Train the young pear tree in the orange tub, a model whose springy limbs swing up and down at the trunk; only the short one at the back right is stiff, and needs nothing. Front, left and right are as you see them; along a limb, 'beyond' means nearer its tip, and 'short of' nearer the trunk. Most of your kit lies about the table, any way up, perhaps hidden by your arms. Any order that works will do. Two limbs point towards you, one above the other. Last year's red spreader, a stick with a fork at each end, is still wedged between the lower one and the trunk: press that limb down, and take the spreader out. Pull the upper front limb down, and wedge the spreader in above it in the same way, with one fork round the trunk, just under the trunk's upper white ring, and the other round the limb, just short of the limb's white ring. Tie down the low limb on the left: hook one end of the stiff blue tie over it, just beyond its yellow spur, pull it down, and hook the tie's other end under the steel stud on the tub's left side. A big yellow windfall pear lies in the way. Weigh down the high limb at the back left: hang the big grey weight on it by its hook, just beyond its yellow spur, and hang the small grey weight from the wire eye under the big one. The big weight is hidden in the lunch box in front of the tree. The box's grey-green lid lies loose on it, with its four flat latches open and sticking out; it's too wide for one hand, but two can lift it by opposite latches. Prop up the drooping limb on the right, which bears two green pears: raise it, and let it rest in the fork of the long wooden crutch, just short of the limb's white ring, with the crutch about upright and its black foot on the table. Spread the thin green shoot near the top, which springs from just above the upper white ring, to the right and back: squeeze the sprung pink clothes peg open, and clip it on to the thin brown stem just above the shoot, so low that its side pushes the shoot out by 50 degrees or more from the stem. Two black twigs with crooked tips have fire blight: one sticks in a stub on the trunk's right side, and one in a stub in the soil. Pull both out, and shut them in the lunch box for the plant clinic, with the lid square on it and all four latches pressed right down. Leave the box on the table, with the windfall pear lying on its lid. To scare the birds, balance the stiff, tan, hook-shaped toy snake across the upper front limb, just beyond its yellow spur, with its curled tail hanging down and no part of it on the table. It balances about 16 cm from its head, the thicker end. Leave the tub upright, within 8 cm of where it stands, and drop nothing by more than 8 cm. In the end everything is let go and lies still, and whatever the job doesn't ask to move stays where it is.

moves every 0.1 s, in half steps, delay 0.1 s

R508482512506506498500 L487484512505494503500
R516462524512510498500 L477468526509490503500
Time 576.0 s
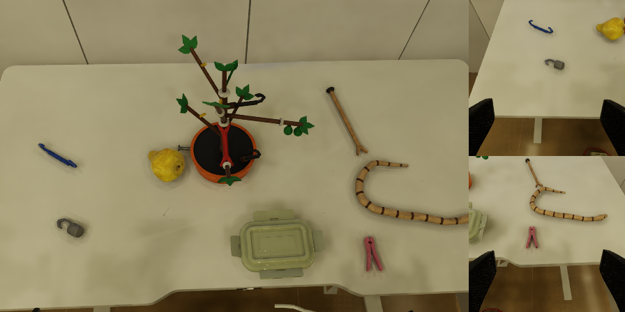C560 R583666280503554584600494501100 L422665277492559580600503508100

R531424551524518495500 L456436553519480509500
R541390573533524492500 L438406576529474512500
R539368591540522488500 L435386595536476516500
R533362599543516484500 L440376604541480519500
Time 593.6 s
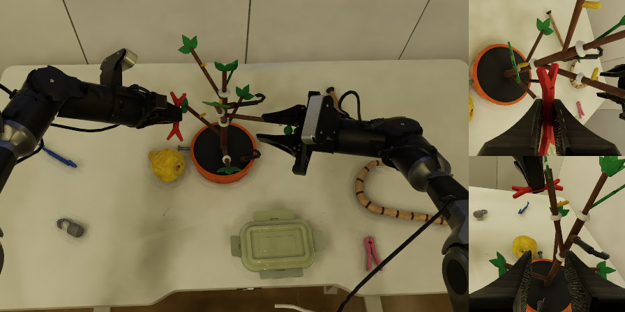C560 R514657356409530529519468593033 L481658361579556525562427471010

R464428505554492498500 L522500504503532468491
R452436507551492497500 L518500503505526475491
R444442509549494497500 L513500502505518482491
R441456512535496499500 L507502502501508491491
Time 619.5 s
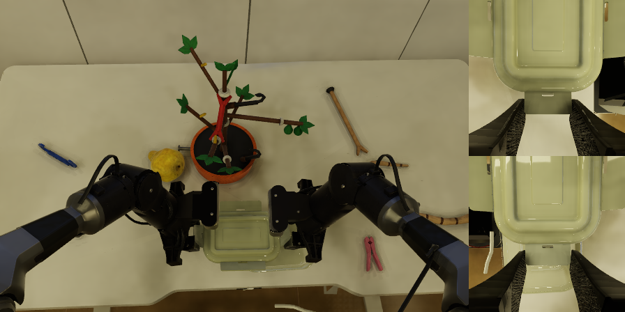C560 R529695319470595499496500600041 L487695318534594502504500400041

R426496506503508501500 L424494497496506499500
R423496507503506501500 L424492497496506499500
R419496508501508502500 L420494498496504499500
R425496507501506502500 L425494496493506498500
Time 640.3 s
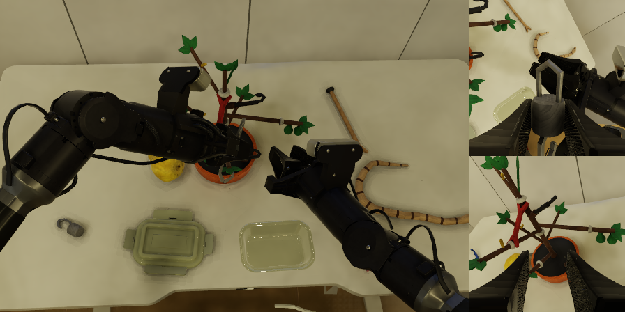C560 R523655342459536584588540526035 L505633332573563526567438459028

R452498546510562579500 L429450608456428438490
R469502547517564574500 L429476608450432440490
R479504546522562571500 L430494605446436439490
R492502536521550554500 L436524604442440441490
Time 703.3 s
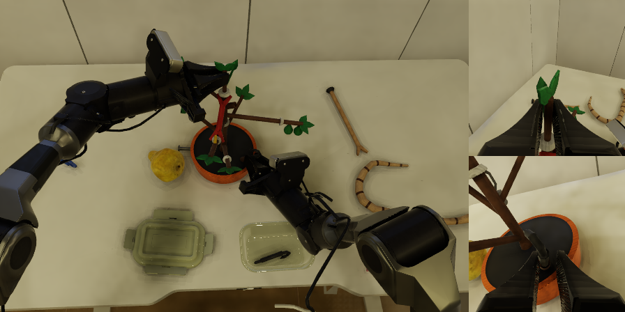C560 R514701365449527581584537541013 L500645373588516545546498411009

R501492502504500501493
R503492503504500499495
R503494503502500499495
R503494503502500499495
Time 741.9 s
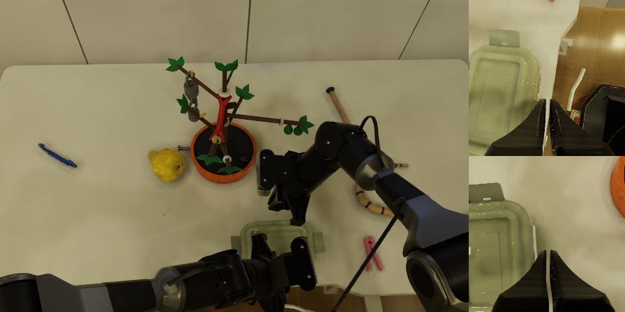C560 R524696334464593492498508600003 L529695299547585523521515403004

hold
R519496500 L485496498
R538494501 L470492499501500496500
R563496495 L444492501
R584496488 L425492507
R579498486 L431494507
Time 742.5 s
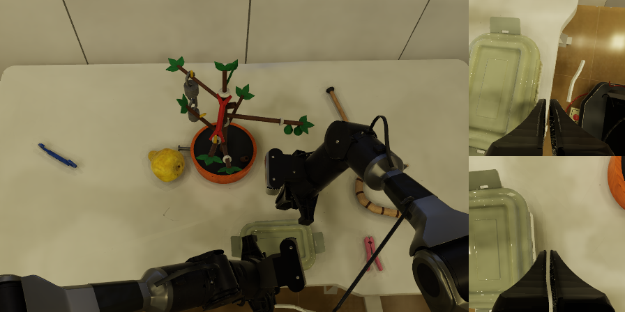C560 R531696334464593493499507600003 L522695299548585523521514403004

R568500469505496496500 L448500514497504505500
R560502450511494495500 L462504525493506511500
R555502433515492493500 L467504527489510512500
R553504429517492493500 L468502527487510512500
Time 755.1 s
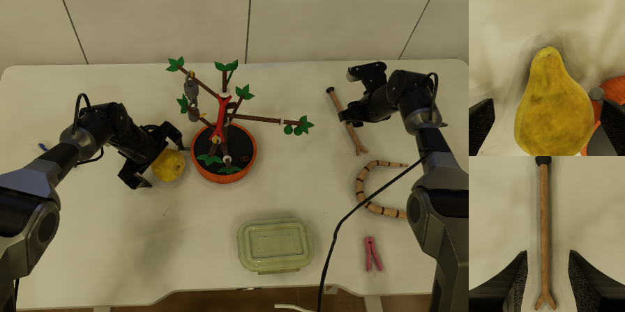C560 R575704394488592536595500531038 L468709363533593514563467570086

L501500504502500499476
L501500502503502501494
hold
hold
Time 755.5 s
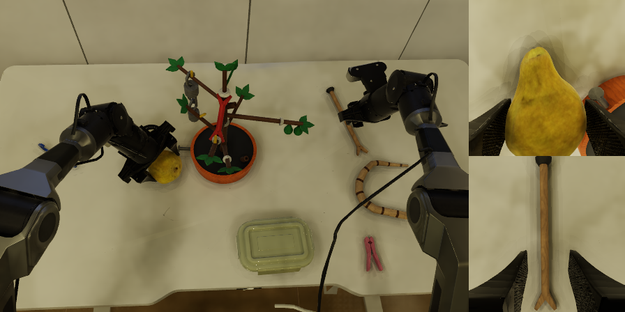C560 R575704394488592536595500531038 L468709363533593514563467570066

hold
L503480503504502501506
L505460503505504503500
L504428501505504503500
L502402499
L501410496
L500428494
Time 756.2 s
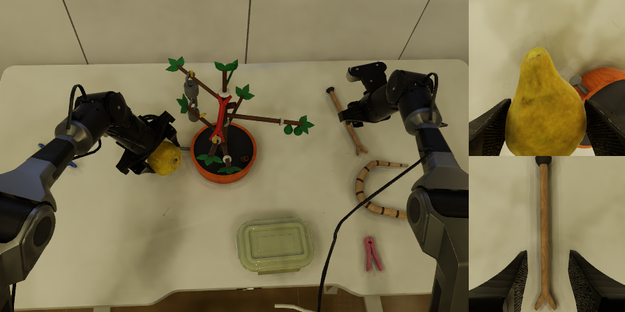C560 R575704394488592536595500531038 L468697364533593516564465569066

L500466494498500501500
L498490494
L497500497498498501500
hold
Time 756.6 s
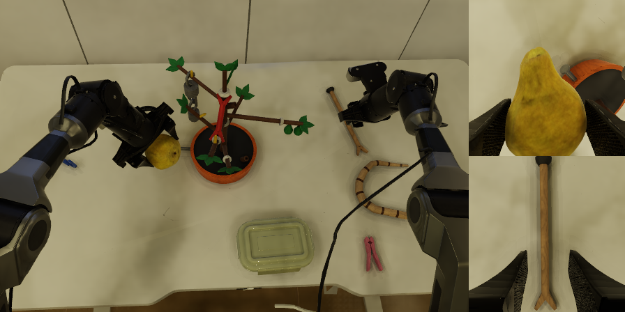C560 R575704394488592536595500531038 L468694364533593515564466569066

hold
hold
hold
L498496482
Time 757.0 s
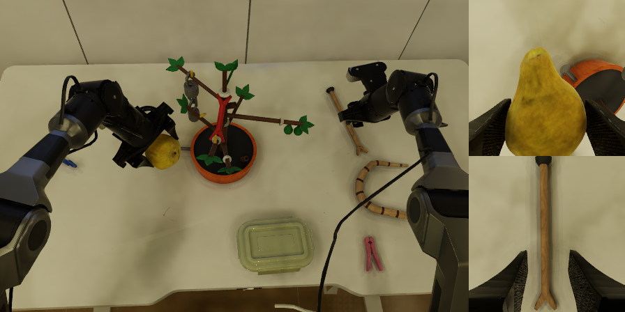C560 R575704394488592536595500531038 L468694364533593515563466570066

L498494467497500505500
L497494442494498506500
L500494427492496507500
L502496426492496507500
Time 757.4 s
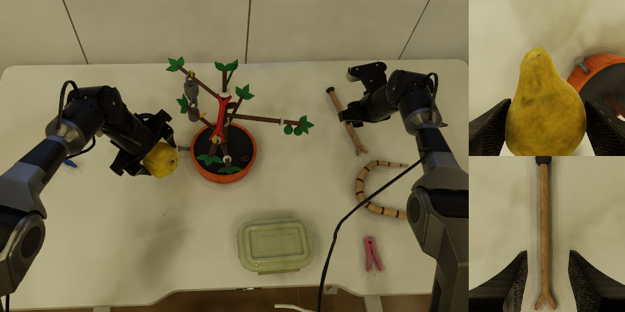C560 R575704394488592536595500531038 L467694357531594512563470572066

L506498425492496507500
L509498422492496507500
L510496424494496506500
L516496424495498506500
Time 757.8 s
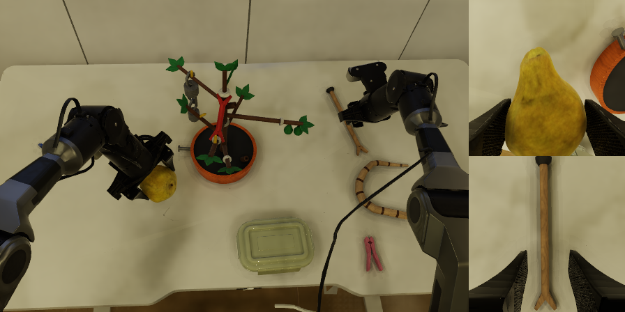C560 R575704394488592536595500531038 L468693343527596506562478575066

L522494422495498506500
L524496428496500508500
L531494430498502507500
L539494429500502506500
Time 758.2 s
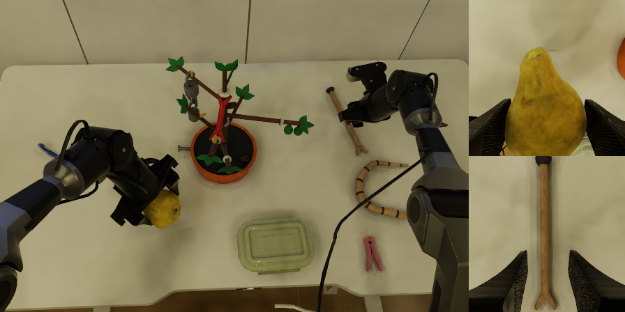C560 R575704394488592536595500531038 L472693329523597501563484576066

L540494433502504506500
L551494440504504505500
L559494448505506503500
L561492454507506502500
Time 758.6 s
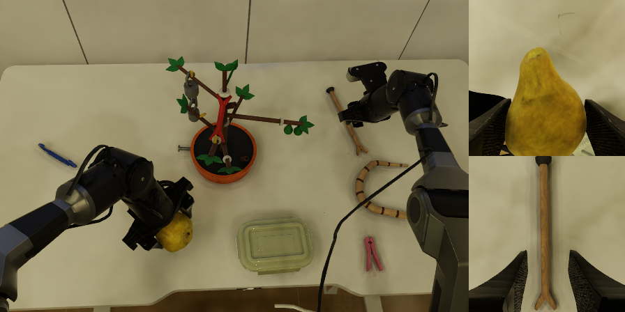C560 R575704394488592536595500531038 L479692319520598500565486575066

L569494466508506500500
L576496476508506500500
L581496485508504500500
L589494496510504497500
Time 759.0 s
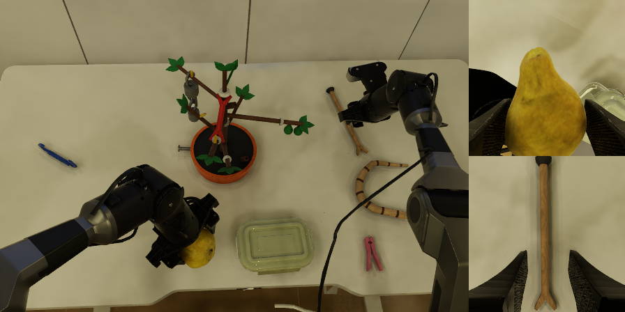C560 R575704394488592536595500531038 L491691312520598502568485572066

L590494499511502495500
L585494503511502495500
L586492509510500493500
L590492514512498490500
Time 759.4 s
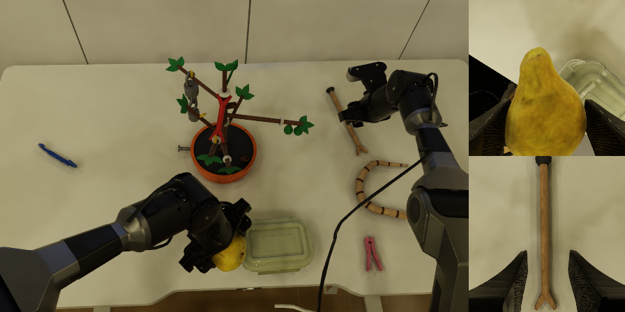C560 R575704394488592536595500531038 L505690312522597506568480571066

L586490515512498490500
L588490519511498488500
L584488522511496488500
L580488523511496488500
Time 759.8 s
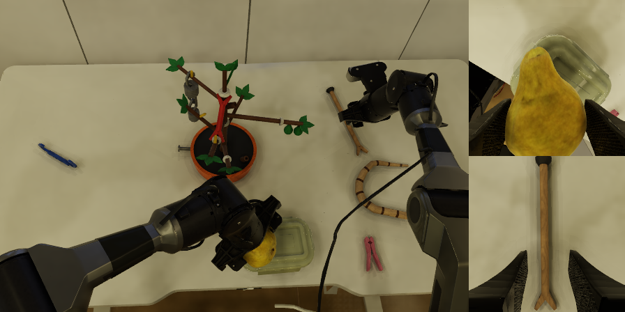C560 R575704394488592536595500531038 L517689314526596511566474571066

L557492516508498491500
L549496516508500491500
L543500516508500491500
L543502516508500491500
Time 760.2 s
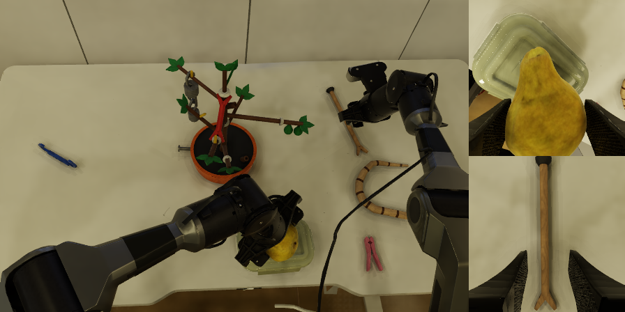C560 R575704394488592536595500531038 L526689317530594515563469571066

L533500511506500494500
L521506506
L511512503
L509516501502502499500
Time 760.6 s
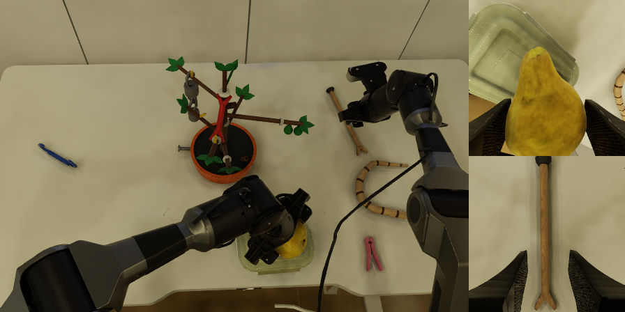C560 R575704394488592536595500531038 L530690318532593516562466571066

L506520500
L504518499
L504516499
L502514499
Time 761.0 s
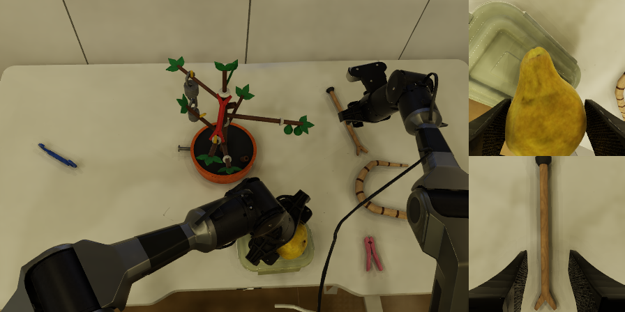C560 R575704394488592536595500531038 L530692318532593516562467571066

L503510501500500500500
L503504501
hold
hold
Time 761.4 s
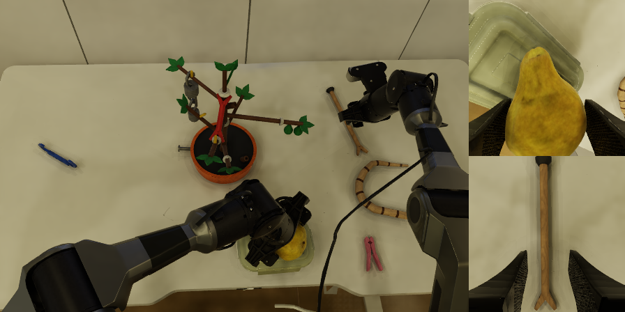C560 R575704394488592536595500531038 L530693318532594516562467571066

hold
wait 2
L503500501499500498534
L503500501499500498534
L501500502499498498522
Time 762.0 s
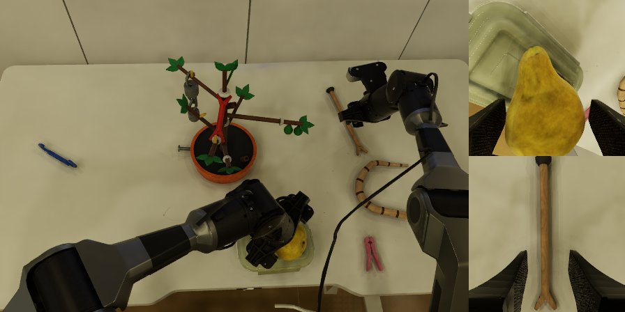C560 R575704394488592536595500531038 L530693318532593516562467571096

hold
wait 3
L497484499
L495466497501500497500
L487446492
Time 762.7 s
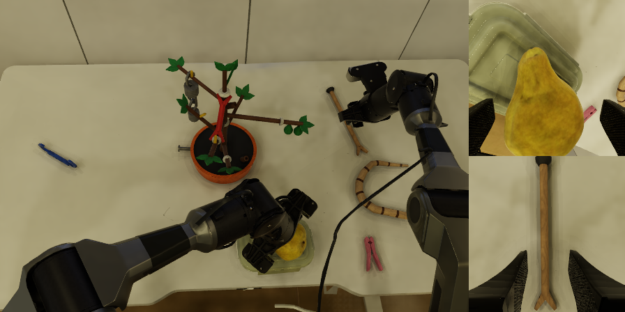C560 R575704394488592536595500531038 L530692318532593516561467571099

L477428488
L472420486
L470420484
L474438485
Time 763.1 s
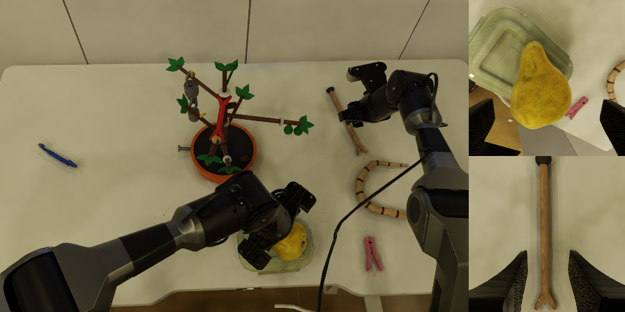C560 R575704394488592536595500531038 L527682317533593517561465571099

L479454488
L464478486505512509500
L447494483509524516500
L409502478517548528500
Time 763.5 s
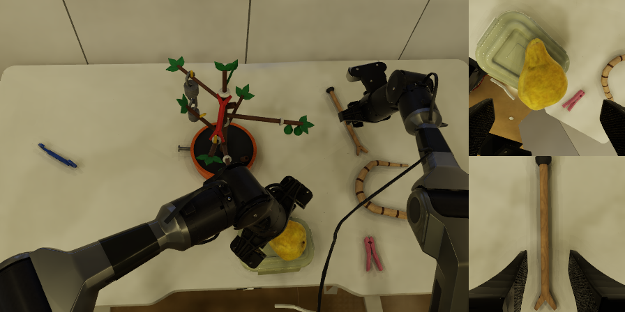C560 R575704394488592536595500531038 L523675315533593517564465568099

L379508475522568537500
L360508481526582542500
L354508489526588544500
L355510499525590547487
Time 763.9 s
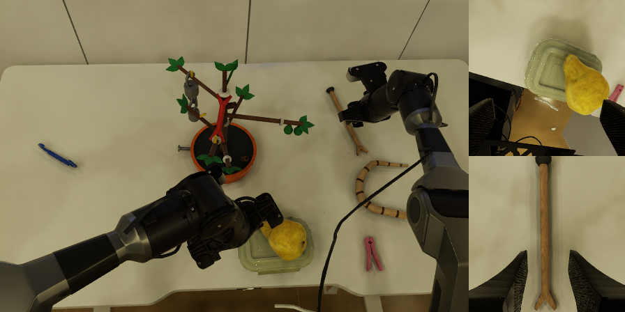C560 R575704394488592536595500531038 L503676312522596517591473533099

L355512505523592547487
L354514514517592549482
L352516521514592550489
L349518528508592552483
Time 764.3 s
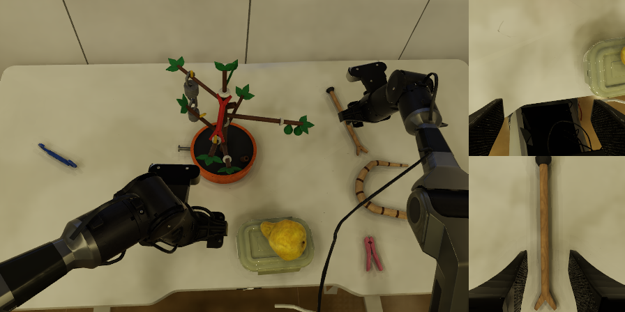C560 R575704394488592536595500531038 L481678314508598520598495483077

L346522531502592554488
L346530535492592555483
L347538539484590557488
L355536547477590553482
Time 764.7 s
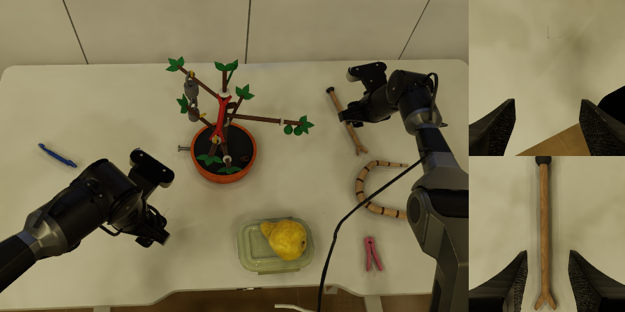C560 R575704394488592536595500531038 L461681320494598520581516443057

L362536553472588551488
L370536559464590547483
L378536567461590542489
L388538579459590538493
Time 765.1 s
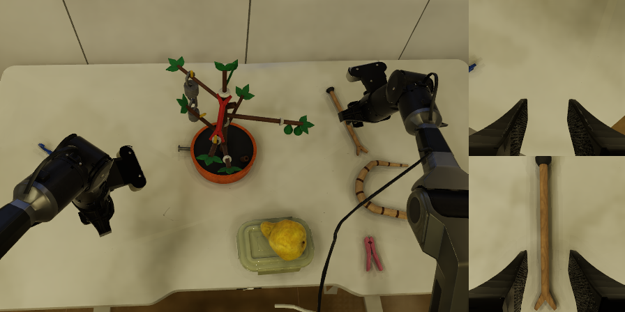C560 R575704394488592536595500531038 L439688330478597513540521411035

L393542588458590534500
L404544603459588530500
L412546613460588527500
L425544622467580523500
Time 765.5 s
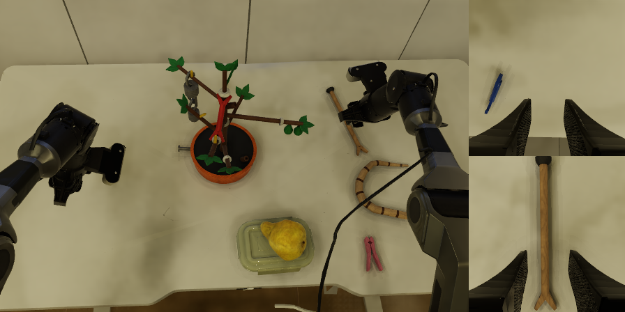C560 R575704394488592536595500531038 L422696349466594507484501401030

L434540625473574521500
L451530599482554516500
L466522571487540512500
L481512533490522509500
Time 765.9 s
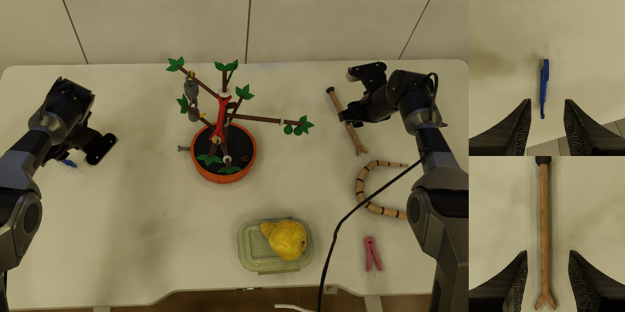C560 R575704394488592536595500531038 L413703368462592511452490413030

L488504510494510506500
L492500496493504504500
L494498494495502504500
L493498492495502504500
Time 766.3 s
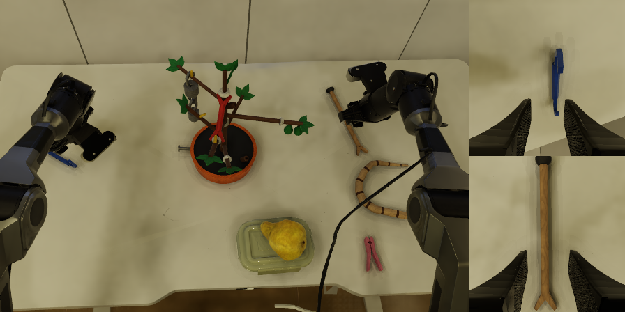C560 R575704394488592536595500531038 L413704370462592511449489415030

L493500492495500504500
L493500492495500504500
L493500492
L493500492
L493500492
L494500494
